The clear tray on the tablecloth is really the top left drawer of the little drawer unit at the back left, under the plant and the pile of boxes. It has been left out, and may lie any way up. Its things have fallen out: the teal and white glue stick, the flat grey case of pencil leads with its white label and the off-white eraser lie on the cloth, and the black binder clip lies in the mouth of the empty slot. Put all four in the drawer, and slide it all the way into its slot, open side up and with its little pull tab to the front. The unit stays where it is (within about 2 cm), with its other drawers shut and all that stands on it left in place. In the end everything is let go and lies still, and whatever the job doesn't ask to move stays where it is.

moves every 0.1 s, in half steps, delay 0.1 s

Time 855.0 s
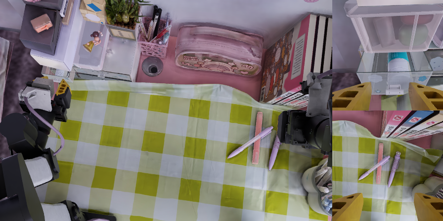C577 R569678285501595531600500496052 L432716323515524596599502484038

L503514530503496491500
L503512530503496491500
L505512530501496492500
L507514529499496492500
L505510517499496494500
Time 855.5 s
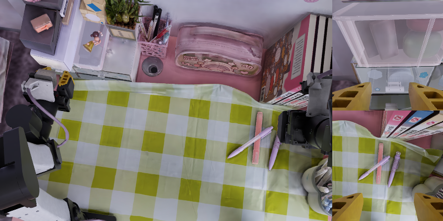C577 R569678285501595531600500496052 L433717329516520597599501484038

L502508516497496494500
L502508516497496494500
L502508516497496496500
L503516491485496496500
L503526467475498496500
L500508449478498499500
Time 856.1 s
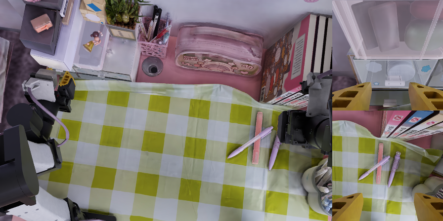C577 R569678285501595531600500496052 L434721328516527595599497484038

L497482444490500504500
L497486442490500504500
L502496449492502501500
L500484449497502505500
L493474444499500506500
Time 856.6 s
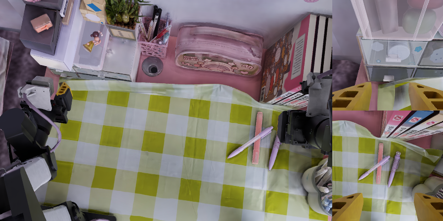C577 R569678285501595531600500496052 L432719320514536592599496486038

L497478456
L504490475
L511514482
L509520482493502497500
L509520482493502497500
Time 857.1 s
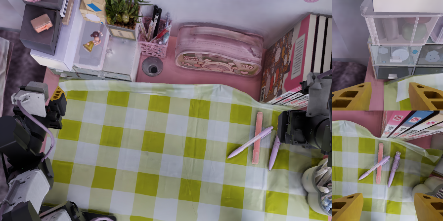C577 R569678285501595531600500496052 L430713316513534593599500486038

L509518482495502497500
L506510487
L505506493
L502500498
hold
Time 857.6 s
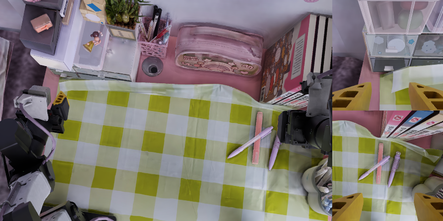C577 R569678285501595531600500496052 L432716314514537592599498486038

hold
hold
hold
hold
hold
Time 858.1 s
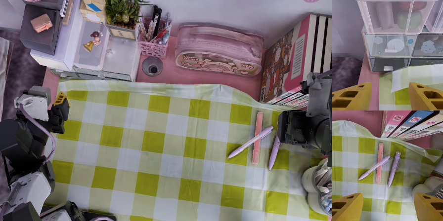C577 R569678285501595531600500496052 L432716314514536592599498485038

hold
hold
hold
hold
hold
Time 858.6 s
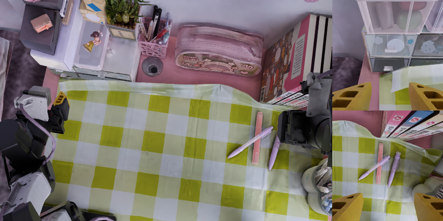C577 R569678285501595531600500496052 L432716314514536592599498485038

hold
hold
hold
hold
hold
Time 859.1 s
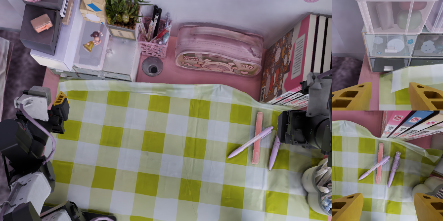C577 R569678285501595531600500496052 L432716314514536592599498485038

done
